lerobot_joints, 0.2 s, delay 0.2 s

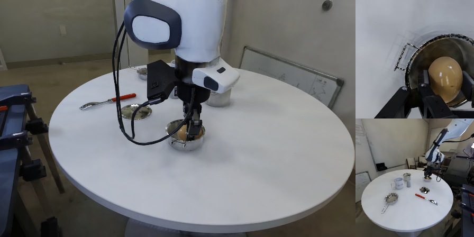R joints -14 39 -5 -115 25 153 -20, 564 -170 28, 5 14 -99, 34 93 15, 44. Camera 314 -594 361, 39 77 -51, 90 -43 3
{"j1.pos": -13.7, "j2.pos": 38.8, "j3.pos": -4.5, "j4.pos": -115.4, "j5.pos": 25.2, "j6.pos": 153.5, "j7.pos": -19.7, "grip.pos": 50}

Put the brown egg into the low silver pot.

{"j1.pos": -13.8, "j2.pos": 37.4, "j3.pos": -4.4, "j4.pos": -117.1, "j5.pos": 25.4, "j6.pos": 153.3, "j7.pos": -20.0, "grip.pos": 67}
